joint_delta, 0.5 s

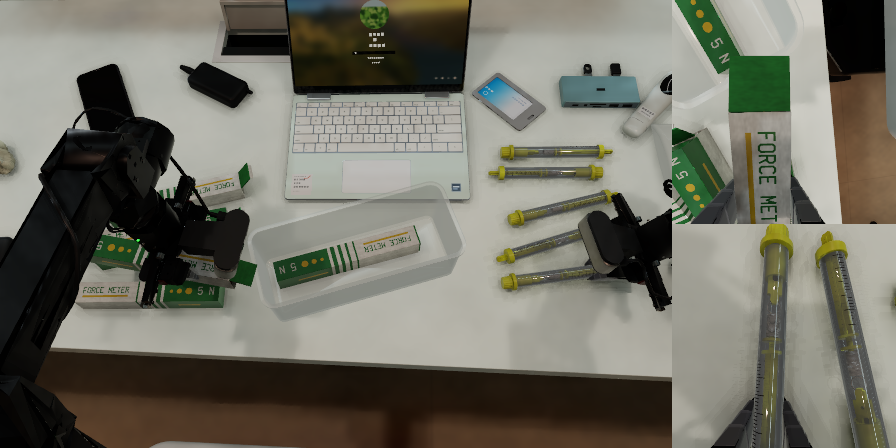R joints -13 124 86 -68 -33 -120, 352 -299 12, -11 57 -81, 98 18 0, 17. L joints -5 96 86 -80 10 95, 298 256 138, -3 -17 -98, -99 15 0, 32. Camera 3 4 850, 45 9 -89, 5 -100 -7

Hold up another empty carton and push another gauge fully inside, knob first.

R494441495483494498487 L445500516495500434495
